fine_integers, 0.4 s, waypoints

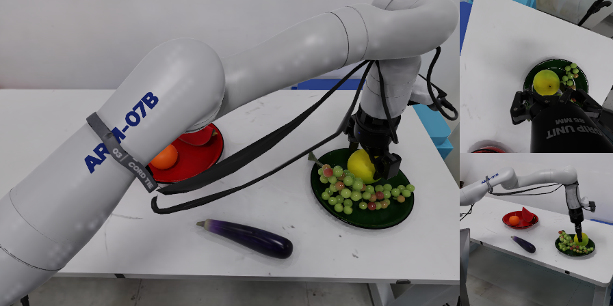R 679 -252 57, 20 -11 -97, -65 -76 -5, 83. Camera 134 -190 611, 58 31 -75, 46 -89 -2
67856,-25228,5685,28924,-10860,3527,8316

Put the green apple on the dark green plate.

67750,-25141,6189,28897,-10877,3521,8400
